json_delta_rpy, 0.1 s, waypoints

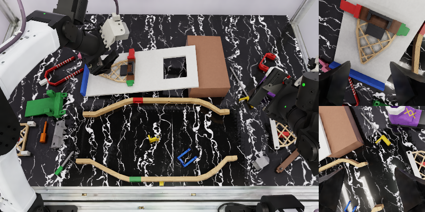R 275 -300 192, 80 -12 -59, -34 -90 -28, 86. L 452 152 121, 31 -50 -81, -92 -38 -12, 67. Camera -10 -11 724, 45 -1 -89, 0 -100 1

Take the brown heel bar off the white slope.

{"left": {"position": {"x": 15.1, "y": -43.5, "z": -19.4}, "rotation": {"roll": -4.7, "pitch": 3.5, "yaw": -19.9}}}
